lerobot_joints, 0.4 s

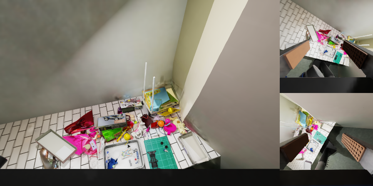R joints 44 -56 -153 -75 -111 -104, 253 -515 840, 29 -1 -96, -67 -71 -20, 75. L joints -89 -92 -152 118 -141 157, 245 525 836, 49 0 -87, 58 -75 33, 75. Torso joints 447. Base. Camera 22 -1 1214, 66 0 -75, 0 -100 0
{"right_j1.pos": 44.2, "right_j2.pos": -55.8, "right_j3.pos": -153.1, "right_j4.pos": -74.6, "right_j5.pos": -111.2, "right_j6.pos": -103.7, "right_grip.pos": 100, "left_j1.pos": -89.3, "left_j2.pos": -91.8, "left_j3.pos": -151.8, "left_j4.pos": 118.5, "left_j5.pos": -141.0, "left_j6.pos": 156.9, "left_grip.pos": 100, "t1.pos": 446.9, "forward.pos": 0.0, "left.pos": 0.0, "turn_left.pos": 0.0}

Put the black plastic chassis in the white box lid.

{"right_j1.pos": 44.2, "right_j2.pos": -55.8, "right_j3.pos": -153.1, "right_j4.pos": -74.6, "right_j5.pos": -111.2, "right_j6.pos": -103.7, "right_grip.pos": 100, "left_j1.pos": -89.3, "left_j2.pos": -91.8, "left_j3.pos": -151.8, "left_j4.pos": 118.5, "left_j5.pos": -141.0, "left_j6.pos": 156.9, "left_grip.pos": 100, "t1.pos": 446.9, "forward.pos": 18.1, "left.pos": 8.7, "turn_left.pos": -0.4}
